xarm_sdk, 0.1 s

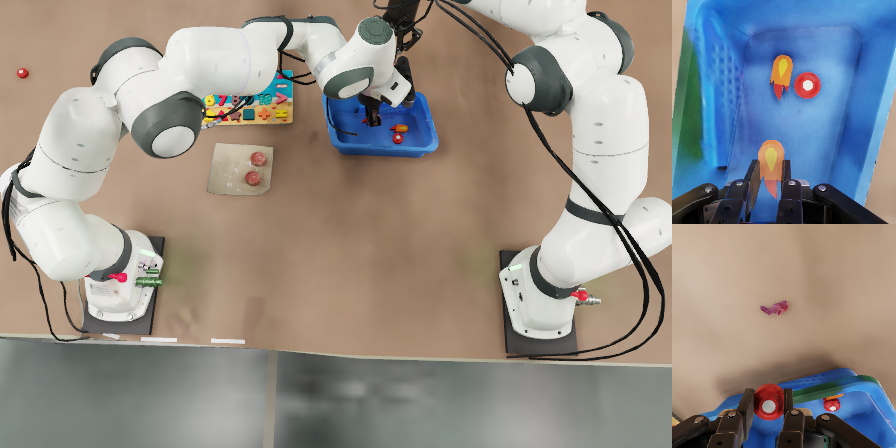R 561 -138 133, -37 15 -92, -34 -94 -1, 29. L 401 -94 81, 3 -5 -100, -98 -19 -2, 21. Camera -255 -27 1190, 30 1 -95, 4 -100 0
right.set_servo_cartesian([561.3, -138.1, 133.0, -179.4, 23.7, -19.8])
right.set_gripper_position(280)
left.set_servo_cartesian([401.0, -94.1, 81.1, -179.0, -2.9, -79.1])
left.set_gripper_position(205)

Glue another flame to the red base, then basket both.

right.set_servo_cartesian([577.5, -147.2, 131.6, -179.7, 20.3, -16.0])
right.set_gripper_position(1)
left.set_servo_cartesian([405.1, -102.4, 64.7, -179.4, -1.1, -84.6])
left.set_gripper_position(1)
